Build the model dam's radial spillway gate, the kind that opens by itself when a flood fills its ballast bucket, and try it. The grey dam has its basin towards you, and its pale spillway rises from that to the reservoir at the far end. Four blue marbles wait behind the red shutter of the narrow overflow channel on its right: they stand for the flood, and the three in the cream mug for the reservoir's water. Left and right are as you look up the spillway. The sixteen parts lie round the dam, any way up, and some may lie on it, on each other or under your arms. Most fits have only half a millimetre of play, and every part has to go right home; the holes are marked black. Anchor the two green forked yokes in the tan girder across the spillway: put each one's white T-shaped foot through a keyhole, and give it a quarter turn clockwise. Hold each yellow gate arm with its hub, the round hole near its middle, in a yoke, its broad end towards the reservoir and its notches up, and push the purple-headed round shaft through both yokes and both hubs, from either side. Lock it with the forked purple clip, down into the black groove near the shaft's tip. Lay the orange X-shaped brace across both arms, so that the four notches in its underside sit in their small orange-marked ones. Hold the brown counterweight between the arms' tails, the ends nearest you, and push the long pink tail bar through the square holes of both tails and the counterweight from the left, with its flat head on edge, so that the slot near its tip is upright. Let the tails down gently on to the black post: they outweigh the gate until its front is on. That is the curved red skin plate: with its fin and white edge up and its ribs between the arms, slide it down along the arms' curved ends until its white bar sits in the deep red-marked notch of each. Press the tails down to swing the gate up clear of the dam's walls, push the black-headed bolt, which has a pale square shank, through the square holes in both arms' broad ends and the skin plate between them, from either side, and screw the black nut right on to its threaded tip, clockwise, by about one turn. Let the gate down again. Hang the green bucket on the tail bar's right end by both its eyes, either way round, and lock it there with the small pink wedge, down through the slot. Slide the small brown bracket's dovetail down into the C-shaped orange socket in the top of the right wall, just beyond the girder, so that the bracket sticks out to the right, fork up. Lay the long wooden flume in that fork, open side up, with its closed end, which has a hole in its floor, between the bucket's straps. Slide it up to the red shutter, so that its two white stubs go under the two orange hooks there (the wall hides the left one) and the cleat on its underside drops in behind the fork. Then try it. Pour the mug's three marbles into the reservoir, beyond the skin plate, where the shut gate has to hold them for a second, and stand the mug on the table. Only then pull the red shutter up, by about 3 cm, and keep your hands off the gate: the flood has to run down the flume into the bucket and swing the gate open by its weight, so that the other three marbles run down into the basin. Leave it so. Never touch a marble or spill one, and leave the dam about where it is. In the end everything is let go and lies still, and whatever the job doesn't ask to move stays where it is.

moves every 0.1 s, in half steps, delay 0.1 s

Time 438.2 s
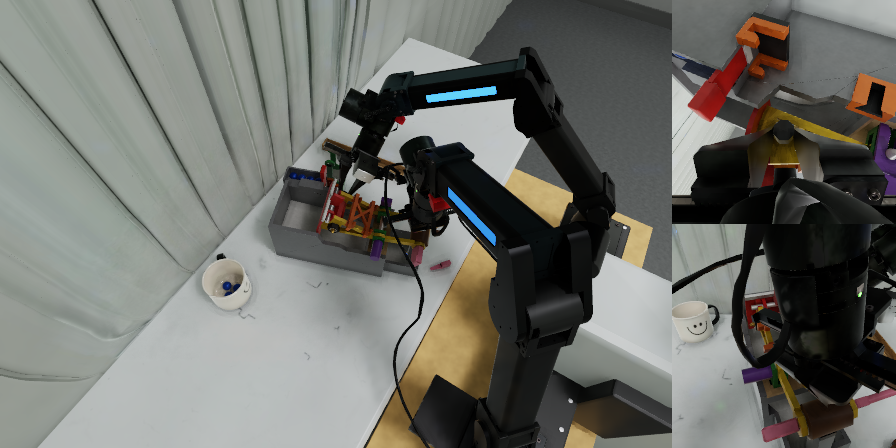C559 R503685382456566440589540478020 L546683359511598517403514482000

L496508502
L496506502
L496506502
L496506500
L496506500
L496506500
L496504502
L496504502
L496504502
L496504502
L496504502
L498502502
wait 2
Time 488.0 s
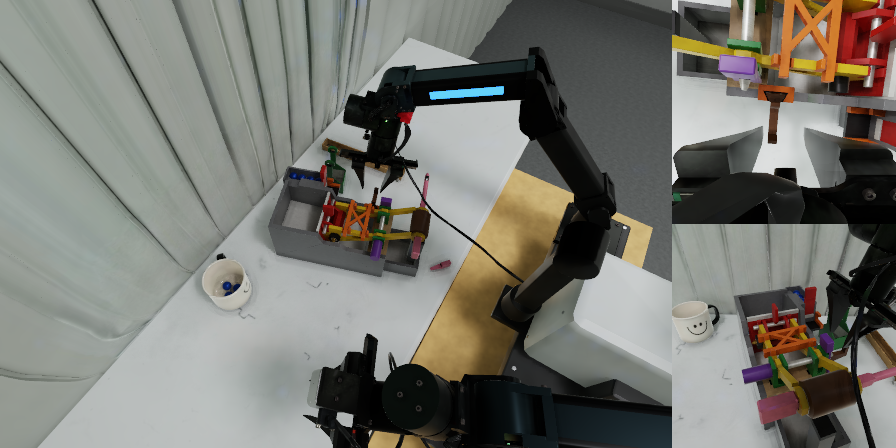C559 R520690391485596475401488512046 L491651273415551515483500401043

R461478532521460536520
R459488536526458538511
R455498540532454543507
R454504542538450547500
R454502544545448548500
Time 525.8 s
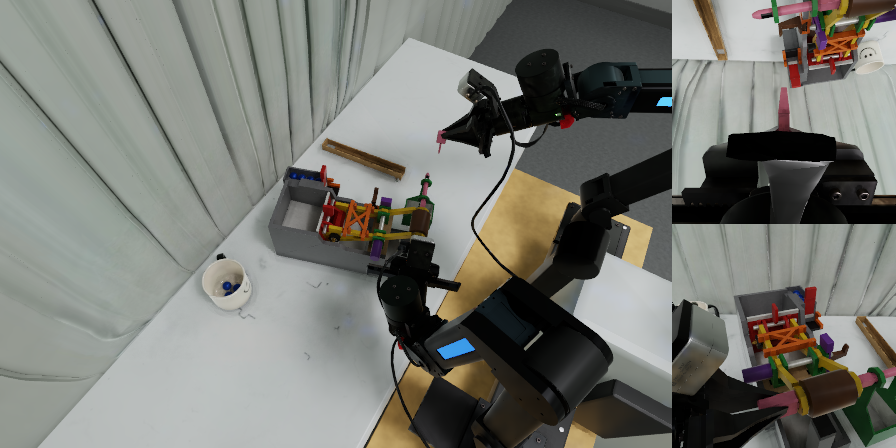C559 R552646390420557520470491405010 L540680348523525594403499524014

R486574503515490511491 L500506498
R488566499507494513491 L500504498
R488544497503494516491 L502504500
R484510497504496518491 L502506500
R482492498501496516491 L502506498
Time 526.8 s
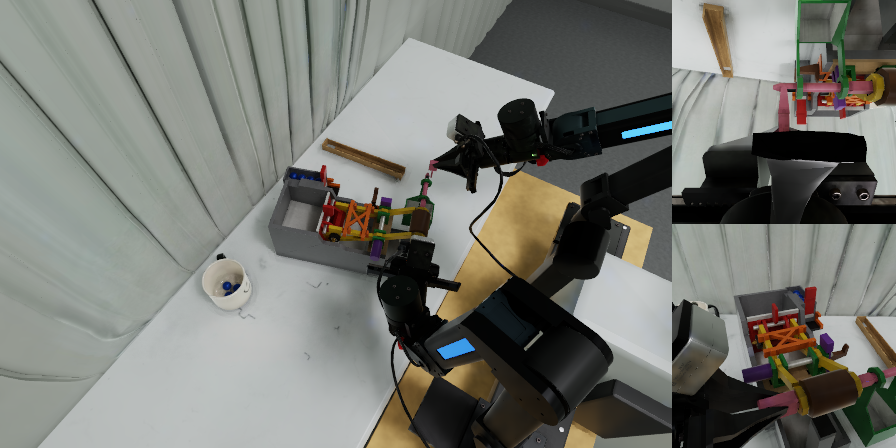C559 R553669392420555522474501403010 L540680348523525594403499524014

R486474495499496510491 L502504500
R486474495499494510491 L500504498
R488474495501496510491 L500506498
R488474495501496512491 L502506498
R486474495501494512491 L502504500
R486474495499494510491 L502506500
R486474495499496510491 L502506498
R485474493499496510491 L500504498
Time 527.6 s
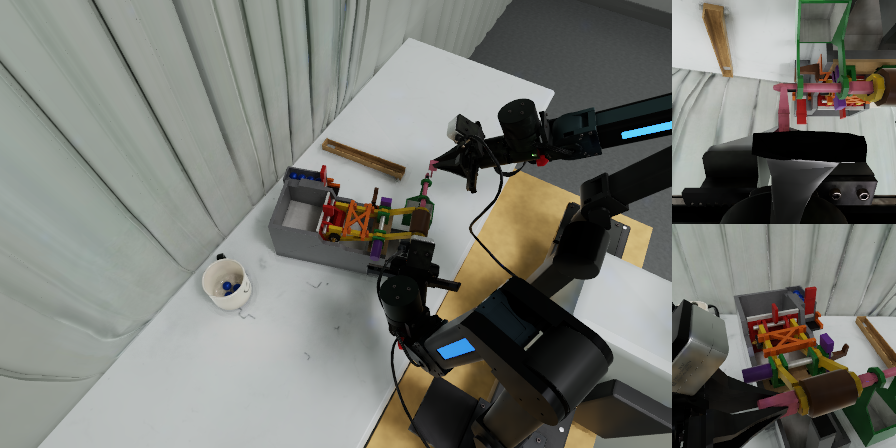C559 R553669392419555522474501403010 L540680348523525594403499524014

R486472495501496510491 L502506500
R486472495501496512491 L502506500
R486472495499496512491 L502504498
R486472495499494512491 L500504498
R486474495499496510491 L500506498
R486474495501496510491 L502506500
R486474495501496510491 L502506500
R486472495499496512491 L502506498
R486472495499494512491 L502504498
R486472495499494512491 L502504500
R486472495501496510491 L502506500
R485472493501496510491 L500506498
R486472495501496510491 L500504498
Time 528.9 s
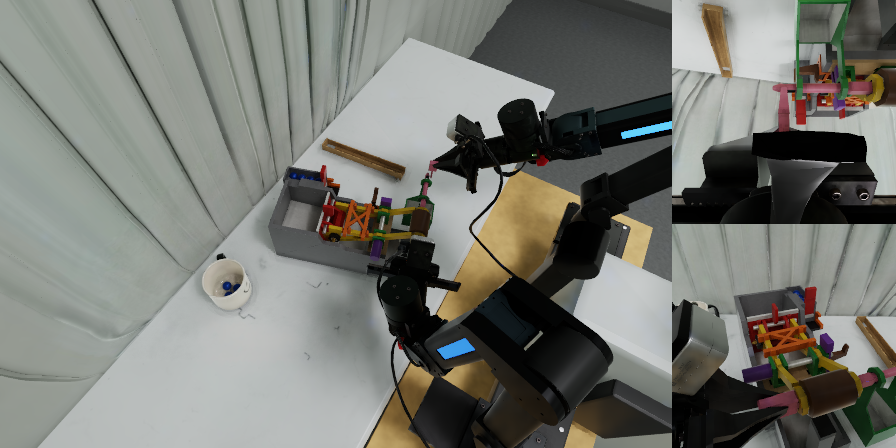C559 R553669392419555522475501403010 L540680348523525594403499524014

R486472495499496512491 L502506500
R486472495499496512491 L502506500
R486466495499496512491 L502504498
R484458495501496512491 L500504498
R483460493499496510491 L502506498
R483464493499496510491 L502506500
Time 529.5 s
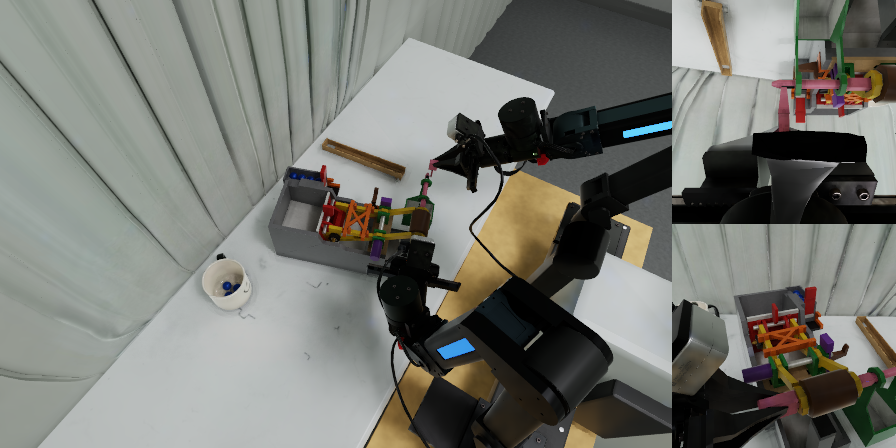C559 R552668391419555522475501403010 L540680348523525594403499524014

R488472495499496510491 L502506500
R488476495499496510491 L502504498
R488480497499496512491 L500504498
R488486497499496512491 L500506498
R490490497499496510491 L502506500
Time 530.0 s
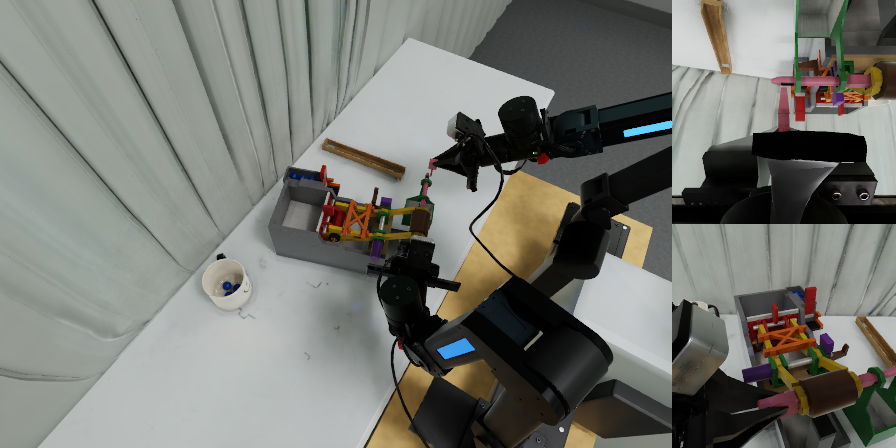C559 R552667391419555522475501403010 L540680348523525594403499524014

R488484497499496510491 L502504500
R486478495501496512491 L502504498
R486474495501494512491 L502506498
R486474495499494512491 L502506500
R486474495499496512491 L502504500
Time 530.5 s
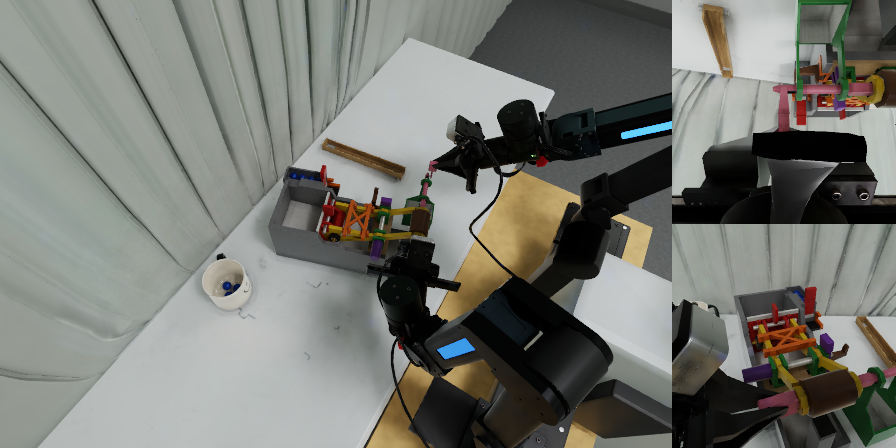C559 R553669392419555522474501403010 L540680348523525594403499524014

R485474493501496512491 L500504498
R485474493501496510491 L500506498
R488474495499496510491 L502506500
R488474495499496510491 L502504500
R486474495499496510491 L502504498
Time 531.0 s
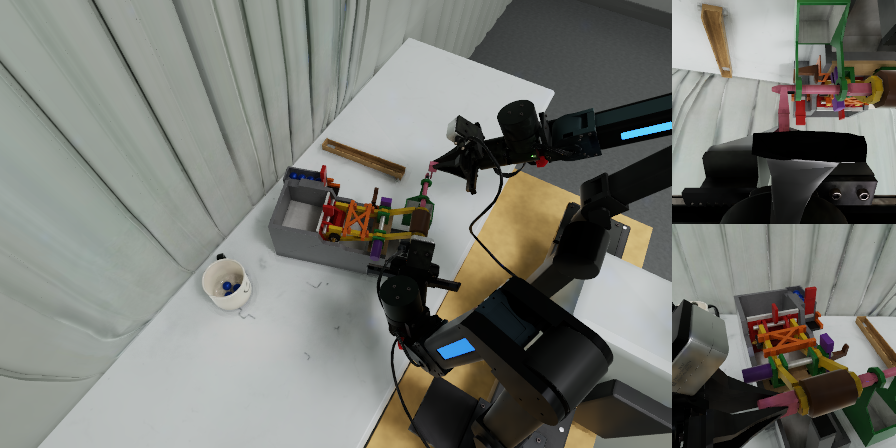C559 R553670391419555522475501403010 L540680348523525594403499524014

R486474497499496510491 L502506498
R486474497499496512491 L502506498
R486472497501496512491 L500504500
R486472495501496512491 L500506498
R486474495499496510491 L502506498
R486474495499494510491 L502504500
R486474495499494510491 L502504500
R486472495501496512491 L502506498
R485472493501496512491 L502506498
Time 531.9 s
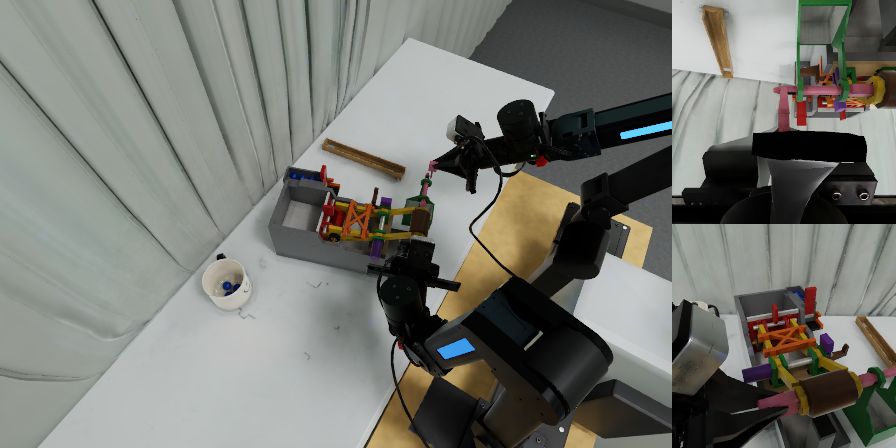C559 R553670392420555522474501403010 L540680348523525594403499524014

R486472495501496512491 L502506498
R486474495499496510491 L500504498
R486474495499496510491 L502506500
R488474495499496510491 L502506500
R488472495499496512491 L500504498
R486472495499496512491 L500504498
R486474497499496510491 L502506500
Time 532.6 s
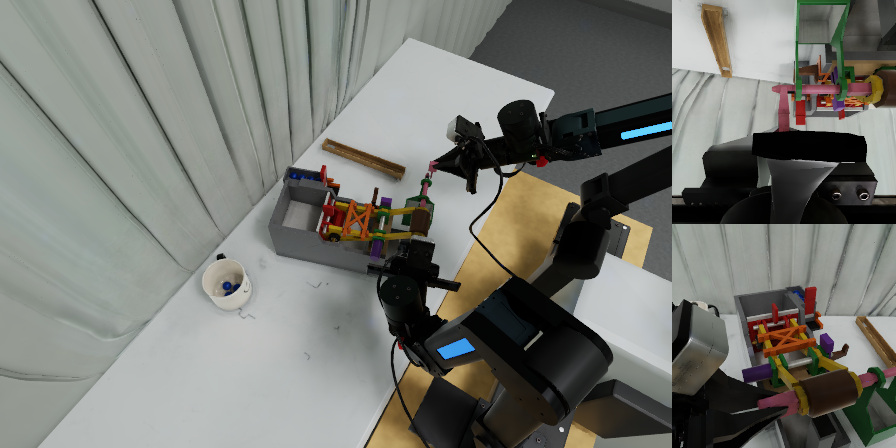C559 R553669391419555522475501403010 L540680348523525594403499524014

R486474497501496510491 L502506500
R486474497501496510491 L502506498
R486474495499496512491 L502506498
R486472495499496512491 L502504500
R482464496499494514491 L502504500
R479458494499494516491 L500506498
R479456494499494516491 L500506498
R479458494499494516491 L502504500
R483466493499494514491 L502504500
R485470493499494512491 L502506498
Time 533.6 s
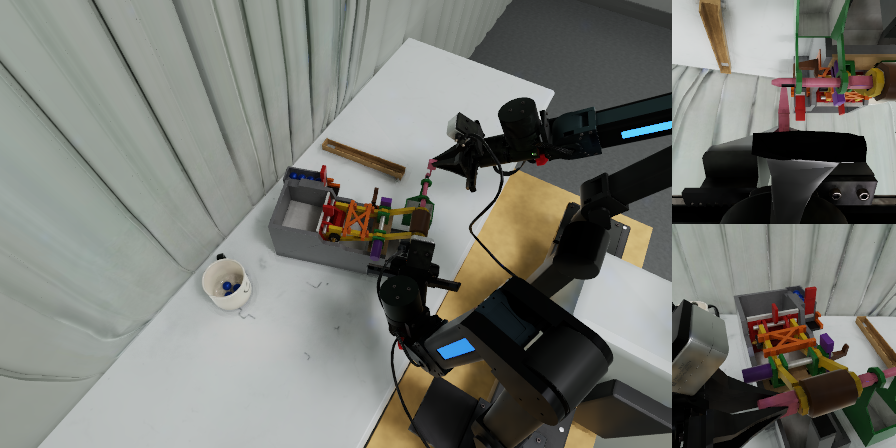C559 R552668392418554521475500403010 L540680348523525594403499524014

R488476495501496510491 L502506498
R492482497501496508491 L500504500
R492484497501498506491 L500504498
R491482495501496506491 L502506498
R489480495499496508491 L502506500
R488476495499496510491 L502506500
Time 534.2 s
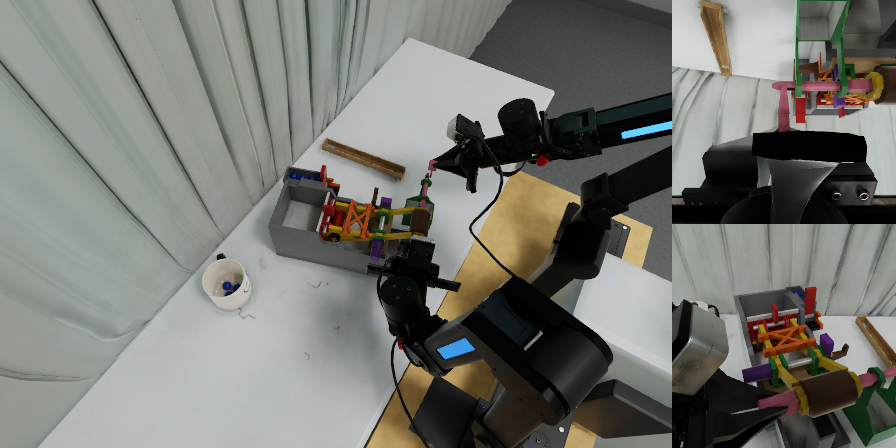C559 R552669392419555522475501403010 L540680348523525594403499524014

R488474495501496510491 L502506498
R488474497501496510491 L500504498
R488476495499496510491 L500504498
R488476495499496510491 L502506500
R488476495501496510491 L502506500
R488474495501496510491 L502504498
R488476495499496510491 L502504498
R488476495499496510491 L502506500
R488476495499496510491 L502506500
R488476495499496510491 L500504498
R488476495499496510491 L500504498
R488476497499496510491 L502506498
R488476497499496510491 L502506500
R488476495501496510491 L502504500
R486476495501496510491 L502504498
R486476495499496510491 L500506498
R488474495499496510491 L502506498
R488474495499496512491 L502504500
